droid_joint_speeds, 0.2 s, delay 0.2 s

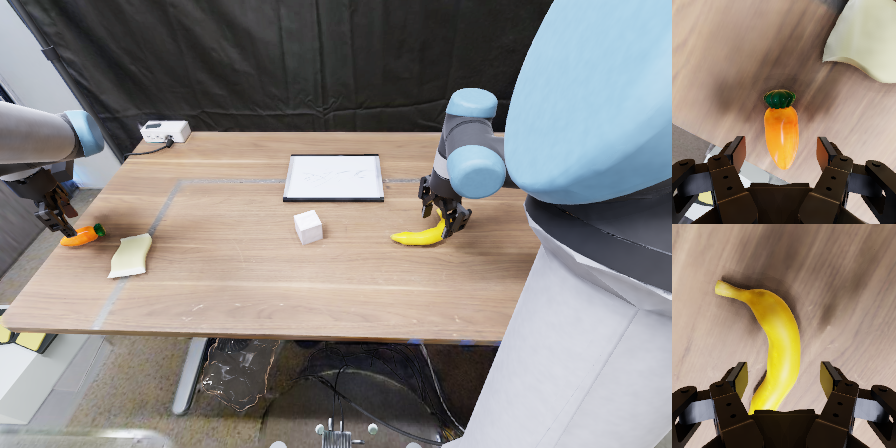R joints -188 -71 113 -131 -90 54, 544 -195 64, 0 0 -100, -89 -46 0, 64. L joints -154 -57 89 -122 -90 87, 535 661 68, 0 -1 -100, -88 -48 0, 64. Camera 27 18 616, 68 2 -73, 2 -100 -1

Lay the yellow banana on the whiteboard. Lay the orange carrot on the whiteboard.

[0.00, 0.11, 0.05, -0.15, 0.00, 0.00, 0.24, -0.01, 0.06, 0.04, -0.10, 0.00, -0.26, 0.24]
